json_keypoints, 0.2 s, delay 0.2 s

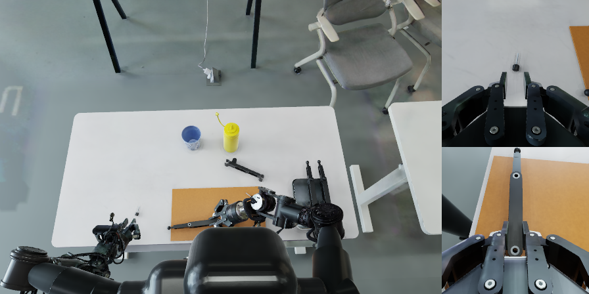R 266 39 35, -9 67 -74, 99 14 0, 20. L 259 352 63, 68 -8 -72, -5 -100 7, 27. Camera 34 -2 1272, 41 1 -91, 0 -100 -1
{"right": {"points": [277.5, -40.7, 123.8, 246.4, 36.5, 35.1, 286.1, 42.2, 35.1]}, "left": {"points": [177.2, 362.0, 150.3, 258.2, 328.6, 65.1, 260.5, 375.2, 61.8]}}

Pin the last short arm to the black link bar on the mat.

{"right": {"points": [277.5, -40.8, 123.7, 252.4, 37.3, 35.0, 279.7, 41.2, 35.0]}, "left": {"points": [177.5, 362.8, 130.1, 260.1, 326.3, 47.5, 266.9, 373.7, 47.2]}}
